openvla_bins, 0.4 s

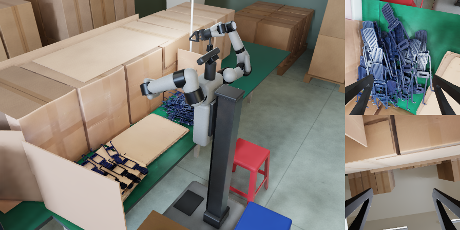R 141 -489 1934, -75 11 66, -61 29 -74, 89. L 148 -91 2056, 23 64 73, -38 75 -54, 89. Camera 1277, 0 -83 -56

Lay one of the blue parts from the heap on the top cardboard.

128 128 128 128 128 128 253 128 131 134 123 118 123 191
